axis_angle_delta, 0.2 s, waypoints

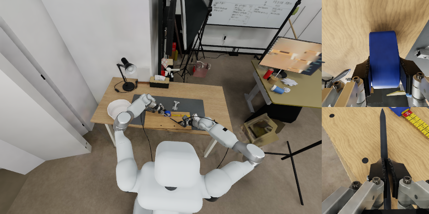R 566 -88 62, 38 60 -70, 84 -54 -1, 8. L 669 25 55, 5 -71 -70, 100 6 1, 30. Camera -124 51 1162, 62 3 -79, 7 -100 2

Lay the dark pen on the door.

right position: 1.4 0.5 0.3; rotation: -0.04 -0.04 1.00 9.5; gripper: 0.0
left position: 0.0 0.0 0.0; rotation: -0.32 -0.20 -0.93 0.1; gripper: 0.0
